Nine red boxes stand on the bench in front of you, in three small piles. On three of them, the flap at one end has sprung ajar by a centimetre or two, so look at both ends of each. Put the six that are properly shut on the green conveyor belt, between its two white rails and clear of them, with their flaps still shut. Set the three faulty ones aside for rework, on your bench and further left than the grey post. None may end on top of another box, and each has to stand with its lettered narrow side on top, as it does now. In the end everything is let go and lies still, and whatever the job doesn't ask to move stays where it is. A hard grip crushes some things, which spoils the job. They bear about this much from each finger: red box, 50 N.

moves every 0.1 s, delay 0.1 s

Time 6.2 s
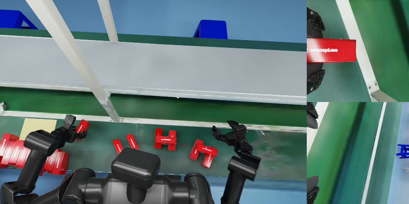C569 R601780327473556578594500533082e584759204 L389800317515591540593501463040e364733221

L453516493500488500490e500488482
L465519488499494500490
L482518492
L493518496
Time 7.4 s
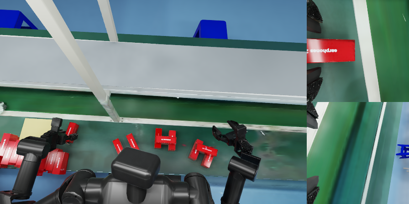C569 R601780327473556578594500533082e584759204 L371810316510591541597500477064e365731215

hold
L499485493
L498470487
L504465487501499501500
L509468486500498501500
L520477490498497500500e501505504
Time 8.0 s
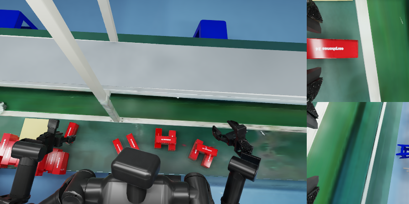C569 R601780327473556578594500533082e584759204 L373798309509591540598500479064e365731213

L526485496497495501500e499511515
L532491497496495500500
L534494498495494499500
L542495495492491499500e479460515
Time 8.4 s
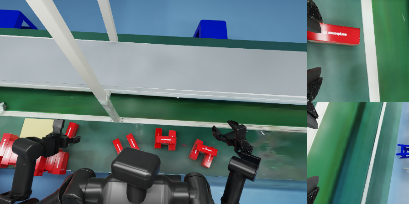C569 R601780327473556578594500533082e584759204 L383793307504593536599501487064e364730218

L547498489489489499500e478454519
L556500481485488499500
L562498481485486499500
L565497481487488498500
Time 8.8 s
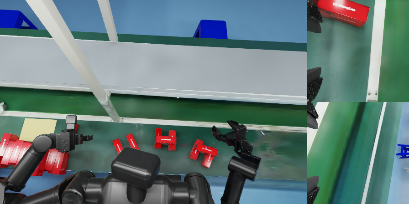C569 R601780327473556578594500533082e584759204 L404791303498598520600500508064e357716230

L565496480488490497500
L564494480490491498500
L562493479492493499500
L561492477494495499500
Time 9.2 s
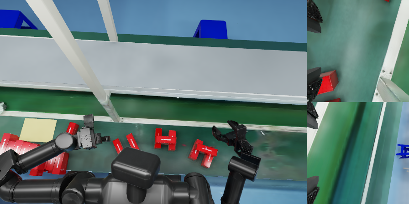C569 R601780327473556578594500533082e584759204 L427789296499600508597500523064e357707250

L560492477495496499500
L548494481496498499500
L536495485
L519497492
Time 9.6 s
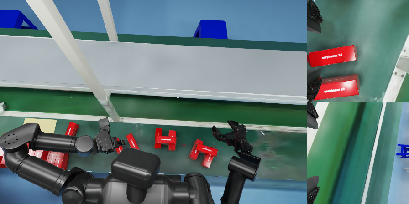C569 R601780327473556578594500533082e584759204 L448786288500600501596500529064e367695277

L507499496
hold
hold
L500513502
L499527505502499500500
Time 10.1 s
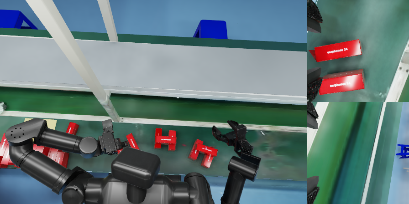C569 R601780327473556578594500533082e584759204 L452786286500600501596500528064e371695284

L497540505504499502500
L497547503504500503500
L498542499502500502500
L498534497501500502500e510523510
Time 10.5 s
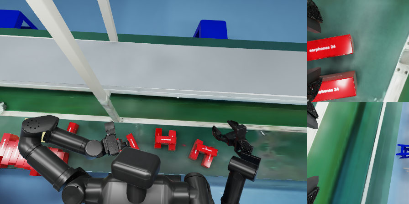C569 R601780327473556578594500533082e584759204 L451803290498600508596499529064e377701290

L499523498e505519505
L499517497
L500508499500500500462
L500502500500500500462
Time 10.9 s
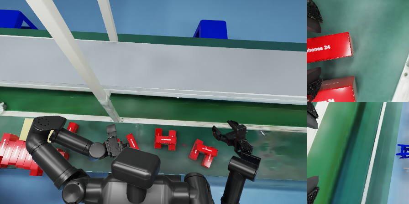C569 R601780327473556578594500533082e584759204 L451810289497600508596500529058e379707293

L500498500500500499469
L500497500500500499484
L500493501500500500484
L500488502500500500484
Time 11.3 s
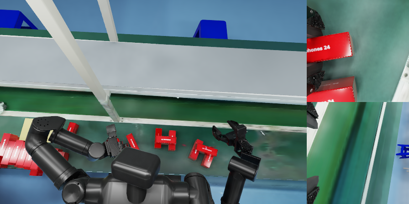C569 R601780327473556578594500533082e584759204 L451810289497600508596500529043e378706292

L500483504
L499480504
L500487503
L501495502
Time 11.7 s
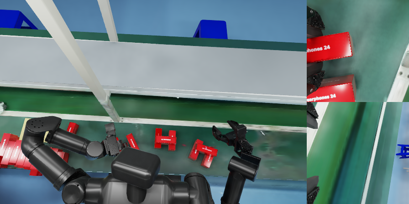C569 R601780327473556578594500533082e584759204 L451803290498600508596500529043e376703290

hold
hold
L484500505500502500490
L468500511
L453501520501503500490
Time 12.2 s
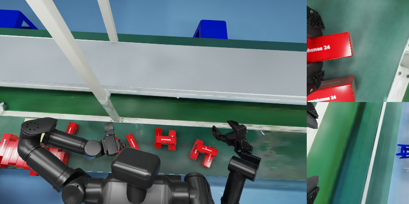C569 R601780327473556578594500533082e584759204 L445803292498600507596500527043e370702282

L448501522501505500490
L446501523501507500490
L448500523502509500490
L447500523502512500490
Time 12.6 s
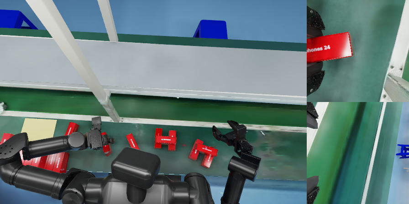C569 R601780327473556578594500533082e584759204 L427804299499600507599500516043e359701262

L447501523501514500490
L444500524501518500490
L442498525502522500490
L453501520501516501490
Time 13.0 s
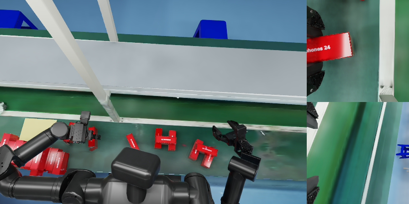C569 R601780327473556578594500533082e584759204 L403805308503600508599499485043e356706252

L466505515501509501490
L484510508500505501490
L492514504
L499511499500500500522
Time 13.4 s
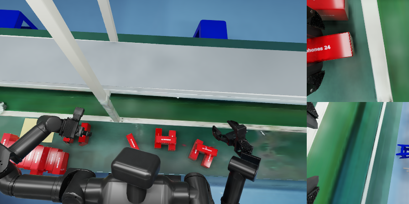C569 R601780327473556578594500533082e584759204 L394808314502600509597500477043e357704253

L498506498500500500522
L500502500500500500519
L500501500500500500509
hold
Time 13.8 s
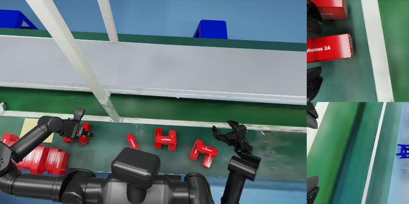C569 R601780327473556578594500533082e584759204 L394810314502600509597500477063e357704254

hold
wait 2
L499484493
L498469486
L509464489502495499500
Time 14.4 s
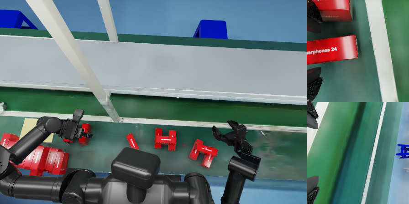C569 R601780327473556578594500533082e584759204 L393804309501600507597501477063e356707249

L517466492503491499500
L538476492503486498500
L554486494504482498500
L561493489502484499500
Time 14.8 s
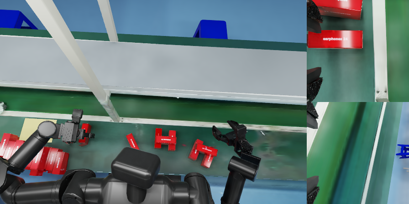C569 R601780327473556578594500533082e584759204 L403794307500599512600501494063e356712243

L560495488501486500500
L555495489501489500500
L551496488501491500500
L550496487500493500500
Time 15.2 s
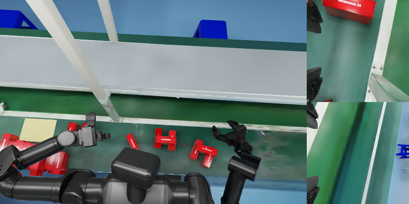C569 R601780327473556578594500533082e584759204 L429791303498599516598499518063e359703258

L550496486500495501500
L554495486500496501500
L559495484500497500500
L564494482500498500500
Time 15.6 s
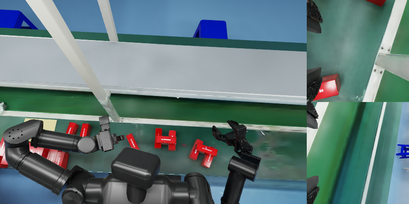C569 R601780327473556578594500533082e584759204 L450789298495598517596500527063e376693287

L566493480499498500500
L557493483
L545495487499500499500
L523497493
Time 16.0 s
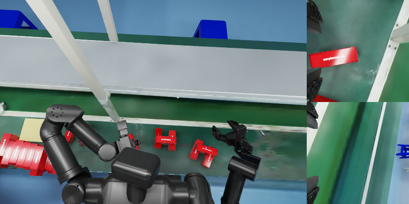C569 R601780327473556578594500533082e584759204 L470787292495598517596500529063e400697307

L508499497
hold
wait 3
L498515508503500501500
L496529517507500502500
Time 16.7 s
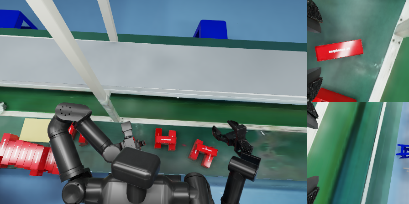C569 R601780327473556578594500533082e584759204 L474787291495598517596500529063e409699310

L493537515510500505500
L492538510512500506500
L494535504510501505500
L495531502507501504500
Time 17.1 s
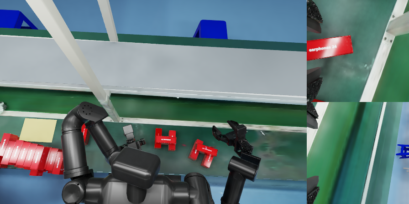C569 R601780327473556578594500533082e584759204 L472801297491594532595499530063e422703313

L497525502503500502500
L498520501e497520498
L500510501500500499463e492513498
L499503499500500500463
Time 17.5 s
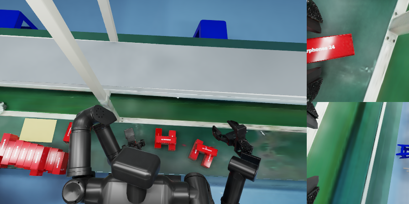C569 R601780327473556578594500533082e584759204 L471810298489593536595500530058e430710313

L500498500500501500469
L500497500500501500484
L500492502500500500484
L500488502500500500485e491496500
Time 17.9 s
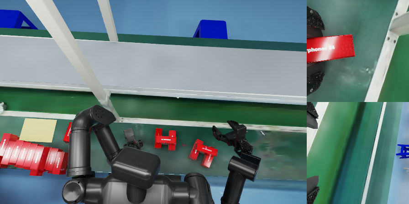C569 R601780327473556578594500533082e584759204 L471809298489593536596501529042e428710313

L500483503e489492500
L500481504
L501487503
L501495502
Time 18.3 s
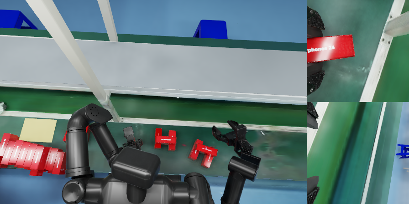C569 R601780327473556578594500533082e584759204 L471804299489593535596501529042e425707313

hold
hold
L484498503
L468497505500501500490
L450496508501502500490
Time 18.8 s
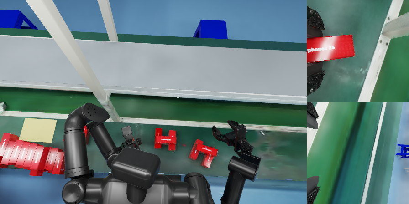C569 R601780327473556578594500533082e584759204 L465803300489593535596500529042e416703310

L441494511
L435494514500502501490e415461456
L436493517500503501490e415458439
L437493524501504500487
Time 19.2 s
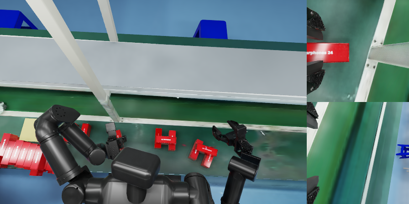C569 R601780327473556578594500533082e584759204 L444801305491593535597500523036e392691301

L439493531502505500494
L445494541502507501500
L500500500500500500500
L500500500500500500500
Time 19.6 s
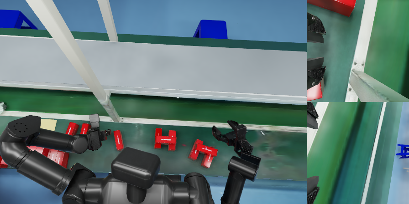C569 R601780327473556578594500533082e584759204 L425800316494593537599500516027e374676280

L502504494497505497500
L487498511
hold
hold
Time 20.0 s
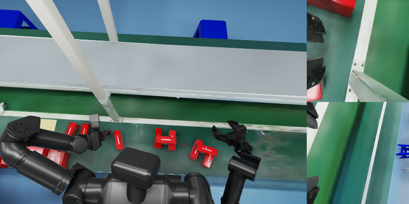C569 R601780327473556578594500533082e584759204 L425801315495593536599500514027e374676280

hold
L511494494498500499537
L521489487497500499537
L533482480493500498529
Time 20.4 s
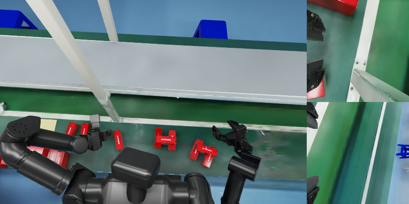C569 R601780327473556578594500533082e584759204 L428799313495594534599500514043e374676280

L540478474489499498512
L543475474490500498500e503506508
L542476473492501498500e503512511
L533481477495500498500
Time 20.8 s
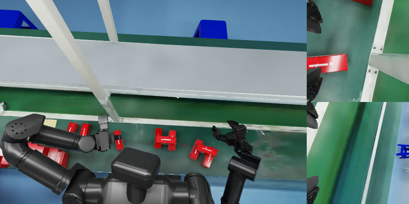C569 R601780327473556578594500533082e584759204 L444789300496598519599501516063e377676284

L524486483
L512494491
L504499496e497508500
Le494507497
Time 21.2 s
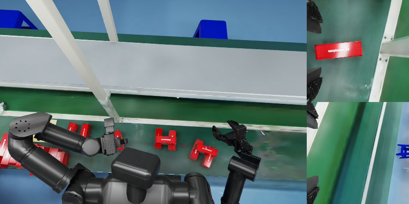C569 R601780327473556578594500533082e584759204 L449786296497598518599500516063e379678287

hold
hold
hold
L500511509502500500500
L501521518505501501500
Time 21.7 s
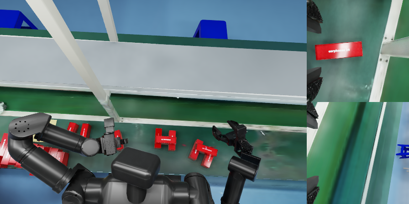C569 R601780327473556578594500533082e584759204 L450787296497598519599500516063e379681288

L498531515509500502500
L496535509512500503500e530532536
L495534498511501504500e534540535
L495531494510501503500
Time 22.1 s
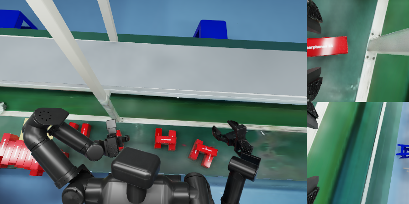C569 R601780327473556578594500533082e584759204 L450799305495593538599499516063e391690300

L496527493506501502500
L496526494502500502500
L497520498
L498517499
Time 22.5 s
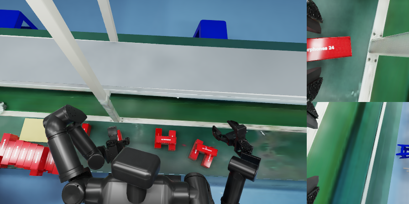C569 R601780327473556578594500533082e584759204 L449808304494590543599500515063e401701307

L500508500500500500463
L500501500500500500463
L500498500500500500469
L500497499500500500486
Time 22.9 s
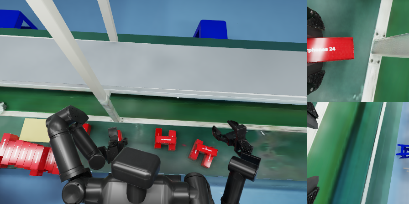C569 R601780327473556578594500533082e584759204 L449810304494590544599500515041e401703307

L500493500500500500486
L499488502500500500486
L499483503e487486493
L500480504
